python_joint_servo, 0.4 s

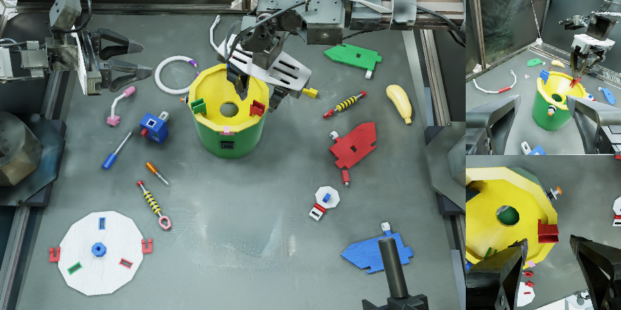R joints -8 17 -10 0 82 113, 56 -24 173, 0 1 -100, -51 -86 -1, 47. L joints 27 -44 70 36 -13 -49, 111 179 218, 30 -91 -28, -89 -37 25, 63. Camera -374 3 836, 44 2 -90, 3 -100 -1
right.servo_j([-0.141, 0.289, -0.178, -0.005, 1.435, 1.978])
right.gripper.move(0.047)
left.servo_j([0.464, -0.764, 1.228, 0.636, -0.232, -0.850])
left.gripper.move(0.063)

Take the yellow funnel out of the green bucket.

right.servo_j([-0.147, 0.299, -0.137, -0.006, 1.390, 1.981])
right.gripper.move(0.046)
